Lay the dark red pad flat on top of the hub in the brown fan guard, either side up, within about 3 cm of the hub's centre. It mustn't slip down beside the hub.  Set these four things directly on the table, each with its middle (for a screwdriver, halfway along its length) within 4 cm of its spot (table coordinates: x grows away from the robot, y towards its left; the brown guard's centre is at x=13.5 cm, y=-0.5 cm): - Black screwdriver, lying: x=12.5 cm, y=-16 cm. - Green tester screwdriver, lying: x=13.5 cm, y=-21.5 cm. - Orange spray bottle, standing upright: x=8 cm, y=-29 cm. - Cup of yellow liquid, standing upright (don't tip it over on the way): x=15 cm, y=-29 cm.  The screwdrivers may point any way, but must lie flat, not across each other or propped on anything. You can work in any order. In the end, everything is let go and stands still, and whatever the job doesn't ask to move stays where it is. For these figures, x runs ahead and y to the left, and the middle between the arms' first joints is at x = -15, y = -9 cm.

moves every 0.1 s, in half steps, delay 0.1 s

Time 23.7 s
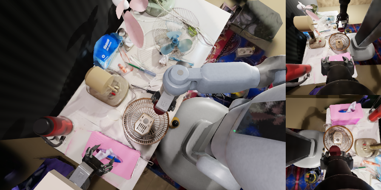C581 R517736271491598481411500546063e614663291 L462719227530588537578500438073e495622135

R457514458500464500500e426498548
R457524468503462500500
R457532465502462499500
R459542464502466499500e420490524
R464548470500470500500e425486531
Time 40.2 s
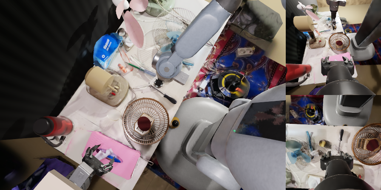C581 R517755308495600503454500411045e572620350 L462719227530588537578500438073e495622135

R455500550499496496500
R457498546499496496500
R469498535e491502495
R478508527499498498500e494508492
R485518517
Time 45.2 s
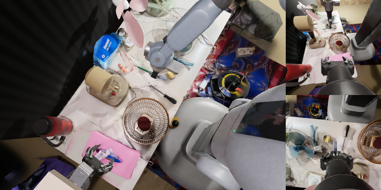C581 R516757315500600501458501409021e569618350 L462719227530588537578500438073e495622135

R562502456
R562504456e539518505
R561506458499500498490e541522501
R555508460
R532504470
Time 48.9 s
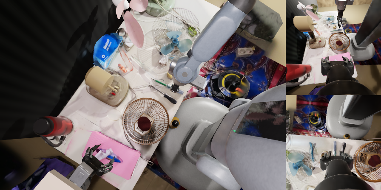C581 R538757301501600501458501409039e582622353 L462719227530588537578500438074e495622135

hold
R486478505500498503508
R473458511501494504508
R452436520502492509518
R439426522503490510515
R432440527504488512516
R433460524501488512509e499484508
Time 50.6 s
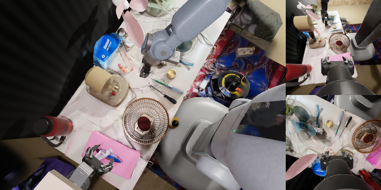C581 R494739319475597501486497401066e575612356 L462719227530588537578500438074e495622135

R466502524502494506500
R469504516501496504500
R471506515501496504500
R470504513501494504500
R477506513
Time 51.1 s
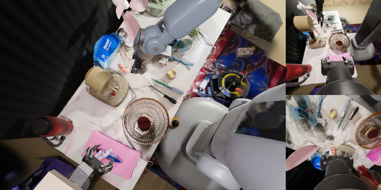C581 R484739323469595500492497400066e571611355 L462719227530588537578500438074e495622135

R480504510500498503500
R485502507500496503500
R486502508
R486502505501498502500
R488502504502498503500
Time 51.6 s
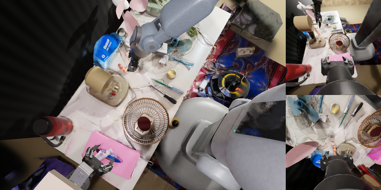C581 R480740325467595499494497400066e569611354 L462719227530588537578500438074e495622135

R489502506
R491502502500498503500e486492498
R496502501e489490499
hold
hold
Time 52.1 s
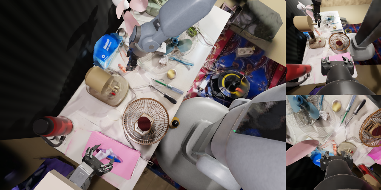C581 R478741326466594499495498400066e566611353 L462719227530588537578500438074e495622135

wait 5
R490528500
R482556499
R488554501
R489556509
R482560509
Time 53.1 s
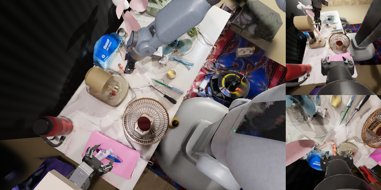C581 R475749325465594498496497400066e562616348 L462719227530588537578500438074e495622135

R485560507
R491538512
R499514511502500499494
R502504506502500499494
R501502502502500499488
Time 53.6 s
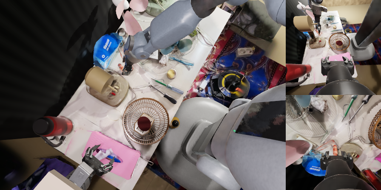C581 R472758326465594499496497400063e558622342 L462719227530588537578500438074e495622135

R500502500500500500488
R501502502500500500488
R503500500500500500488
R503500500500500500488
R502500503500500500488
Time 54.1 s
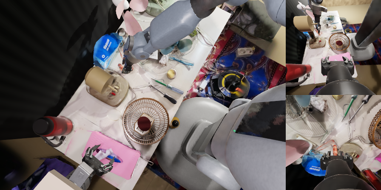C581 R472759325465594499496497400044e558622341 L462719227530588537578500438074e495622135

R502502503502500499488
R502502503502500499488
R502500503500500500488
R502500503500500500488
R502502503500500500488
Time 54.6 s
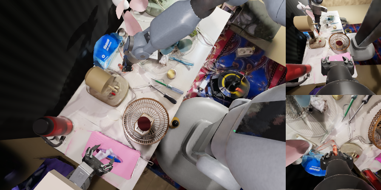C581 R472759325466594499496497400025e558622341 L462719227530588537578500438074e495622135

R501502502500500500488
R502500503502500499494
R501500502502500499494
R503486500500500500494
R502470499500500500504
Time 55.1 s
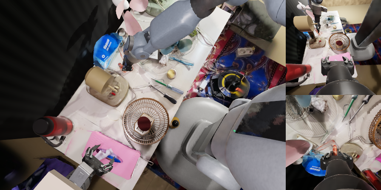C581 R472758326466594499496497400023e558621342 L462719227530588537578500438074e495622135

R500452503
R498442497e522474531
R498462497e518488519
R499488496
hold
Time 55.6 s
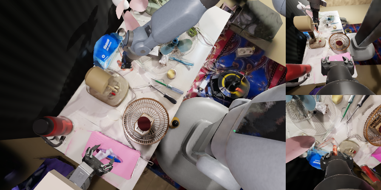C581 R472749326466594499496498400023e561617347 L462719227530588537578500438074e495622135

hold
hold
R529500492
R555500483
R569502472
R571502467497500500500
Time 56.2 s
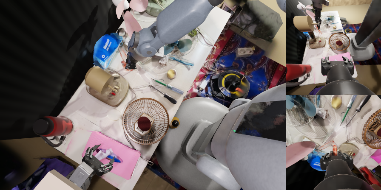C581 R479749325466594500495498400023e566617350 L462719227530588537578500438074e495622135

R565500470
R566502471499502498500
R568500470
R569502469e550508512
R568502470e551510511
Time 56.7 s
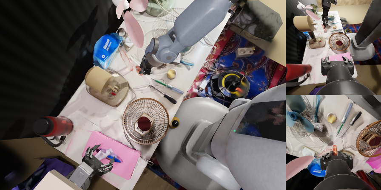C581 R495749319466594500494498400023e576616354 L462719227530588537578500438074e495622135

R567500468
R563498471498502501500
R568500473
R572500472
R569500474
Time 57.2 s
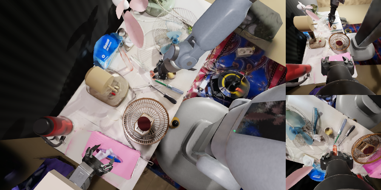C581 R512749313465594500493498400023e588617357 L462719227530588537578500438074e495622135

R570500479499502498500
R573500483e551502503
R570500486e552502502
R568500490500504500500
R569498497
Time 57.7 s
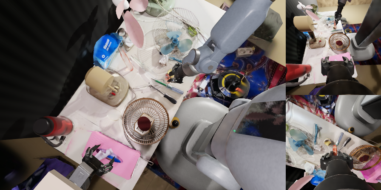C581 R530749309466594501491498400023e600617358 L462719227530588537578500438074e495622135

R573502496
R571504503499504498500
R566506504
R562506505
R542504502500502500500
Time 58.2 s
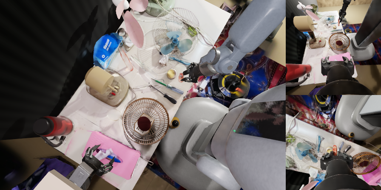C581 R547750310466594502489498401023e609614359 L462719227530588537578500438074e495622135

R521516501
R510526500
R505528504
R504524502e504514492
R504518502e507512492
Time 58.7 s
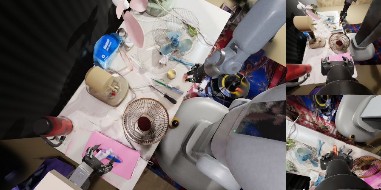C581 R551754311466594502488498401023e611615358 L462719227530588537578500438074e495622135

R504516502
R501514502
R498512501
R498512501
R498510501500502500500
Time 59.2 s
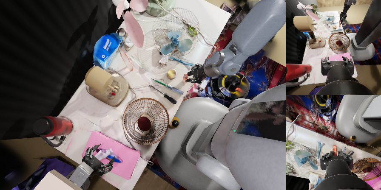C581 R552758311466594502488498401023e612618357 L462719227530588537578500438074e495622135

R500506500
hold
hold
hold
R500502500500500500517
R500502500500500500517
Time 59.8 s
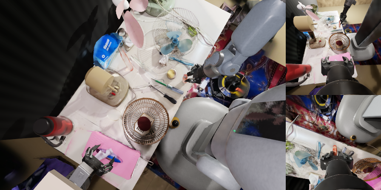C581 R552759312466594502487498401025e611618357 L462719227530588537578500438074e495622135

R500500500500500500513
hold
hold
hold
hold
R506486498498500501531
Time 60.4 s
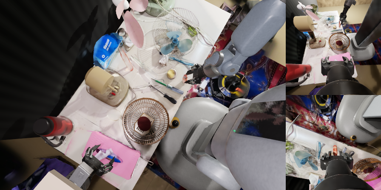C581 R552759312466594503487498401039e612618357 L462719227530588537578500438074e495622135

R510470497498500501531
R520446500500500500521
R525428496500500500505
R531412494
R534400491
